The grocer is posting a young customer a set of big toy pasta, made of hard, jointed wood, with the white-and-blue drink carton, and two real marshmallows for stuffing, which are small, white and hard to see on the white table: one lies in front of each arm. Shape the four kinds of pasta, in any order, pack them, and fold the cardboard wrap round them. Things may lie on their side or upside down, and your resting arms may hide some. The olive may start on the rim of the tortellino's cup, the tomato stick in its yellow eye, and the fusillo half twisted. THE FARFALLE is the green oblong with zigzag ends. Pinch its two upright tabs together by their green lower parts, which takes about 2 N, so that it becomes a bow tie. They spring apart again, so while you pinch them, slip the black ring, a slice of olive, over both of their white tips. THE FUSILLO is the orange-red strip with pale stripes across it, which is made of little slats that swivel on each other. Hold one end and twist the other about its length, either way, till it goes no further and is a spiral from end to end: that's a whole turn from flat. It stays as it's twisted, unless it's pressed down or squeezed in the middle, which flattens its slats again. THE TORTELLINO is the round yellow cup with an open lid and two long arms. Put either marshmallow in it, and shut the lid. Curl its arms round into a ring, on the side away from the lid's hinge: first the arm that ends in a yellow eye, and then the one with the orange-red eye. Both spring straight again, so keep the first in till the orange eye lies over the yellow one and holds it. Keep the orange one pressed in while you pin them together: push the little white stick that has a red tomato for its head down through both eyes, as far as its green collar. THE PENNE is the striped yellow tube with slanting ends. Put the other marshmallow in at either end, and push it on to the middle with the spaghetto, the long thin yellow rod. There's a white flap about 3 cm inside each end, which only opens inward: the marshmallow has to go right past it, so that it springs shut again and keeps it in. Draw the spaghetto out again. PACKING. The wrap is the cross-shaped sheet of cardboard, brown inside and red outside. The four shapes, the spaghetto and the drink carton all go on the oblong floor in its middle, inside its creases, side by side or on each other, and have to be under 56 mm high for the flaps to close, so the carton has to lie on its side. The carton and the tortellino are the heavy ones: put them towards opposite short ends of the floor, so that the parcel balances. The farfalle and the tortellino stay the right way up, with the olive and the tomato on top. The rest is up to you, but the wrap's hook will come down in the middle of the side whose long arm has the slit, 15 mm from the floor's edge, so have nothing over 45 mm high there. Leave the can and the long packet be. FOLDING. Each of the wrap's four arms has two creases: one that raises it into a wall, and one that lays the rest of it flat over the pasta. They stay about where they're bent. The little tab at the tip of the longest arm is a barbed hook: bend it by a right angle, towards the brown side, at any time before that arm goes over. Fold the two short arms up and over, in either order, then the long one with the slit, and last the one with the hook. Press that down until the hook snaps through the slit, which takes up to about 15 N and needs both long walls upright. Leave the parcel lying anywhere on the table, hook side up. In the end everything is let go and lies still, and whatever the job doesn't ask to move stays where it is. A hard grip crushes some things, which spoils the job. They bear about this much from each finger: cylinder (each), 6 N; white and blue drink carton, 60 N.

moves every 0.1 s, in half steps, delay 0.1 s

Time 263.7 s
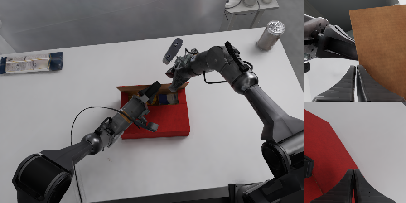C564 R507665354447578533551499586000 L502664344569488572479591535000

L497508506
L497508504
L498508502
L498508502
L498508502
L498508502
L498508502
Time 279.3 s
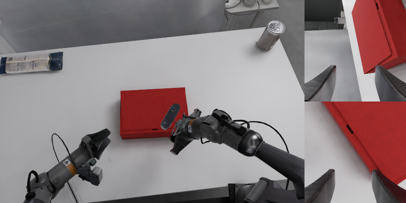C564 R513688309463590523554500584045 L460681306563530572481596478044

R501468506512502514500
R501468506510504514500
R497470510510504514500
R492472513510502514500
R490474515509502511500
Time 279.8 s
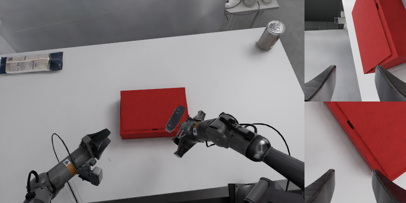C564 R515687308462589525554500584045 L460681306563530572481596478044

R488474515509502511500
R488472516509502511500
R488472516509502511500
R490476513507502509500
R491482509505502507500
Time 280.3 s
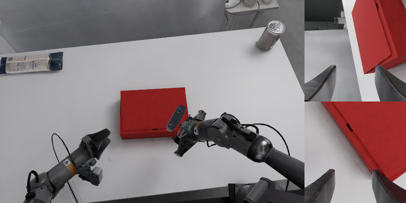C564 R514685309459587527554500584045 L460681306563530572481596478044

R493488507
R495492505
R498496502
hold
hold
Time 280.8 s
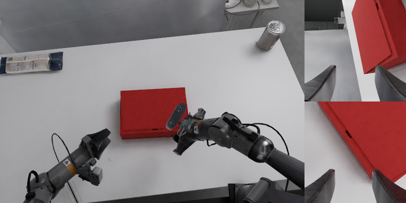C564 R513684310458586528555499584045 L460681306563530572481596478044

hold
hold
hold
hold
hold
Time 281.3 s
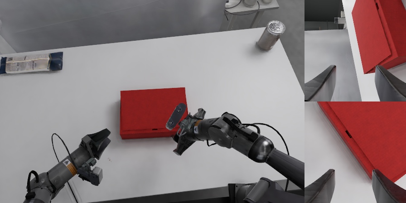C564 R513684310458586528555499584045 L460681306563530572481596478044

hold
hold
hold
hold
hold
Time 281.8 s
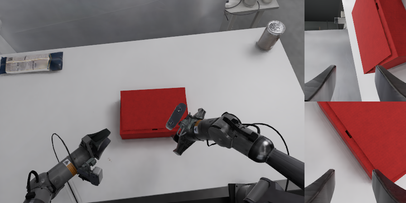C564 R513684310458586528555499584045 L460681306563530572481596478044

done
